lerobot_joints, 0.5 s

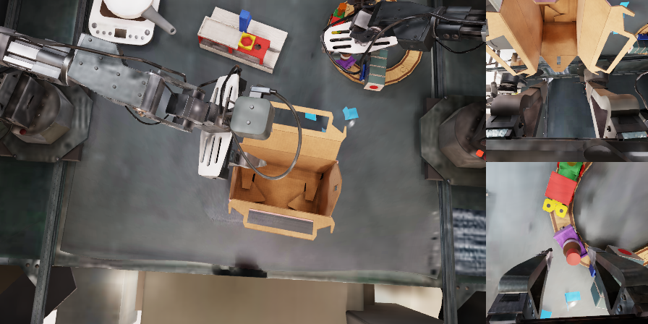R joints -28 1 37 -13 44 63, 183 -196 59, 21 4 -98, 13 -99 -1, 44. L joints -13 -4 8 8 39 -10, -98 -10 279, -10 -71 -69, 99 -14 0, 49. Camera -259 20 928, 20 0 -98, 6 -100 1
{"right_j1.pos": -28.0, "right_j2.pos": 0.9, "right_j3.pos": 37.5, "right_j4.pos": -12.6, "right_j5.pos": 43.6, "right_j6.pos": 62.7, "right_grip.pos": 64, "left_j1.pos": -13.4, "left_j2.pos": -3.5, "left_j3.pos": 8.4, "left_j4.pos": 8.2, "left_j5.pos": 39.4, "left_j6.pos": -10.5, "left_grip.pos": 71}

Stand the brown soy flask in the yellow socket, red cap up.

{"right_j1.pos": -27.7, "right_j2.pos": 1.1, "right_j3.pos": 37.3, "right_j4.pos": -12.9, "right_j5.pos": 44.1, "right_j6.pos": 63.0, "right_grip.pos": 21, "left_j1.pos": -13.7, "left_j2.pos": -3.5, "left_j3.pos": 8.2, "left_j4.pos": 8.5, "left_j5.pos": 39.6, "left_j6.pos": -11.0, "left_grip.pos": 72}
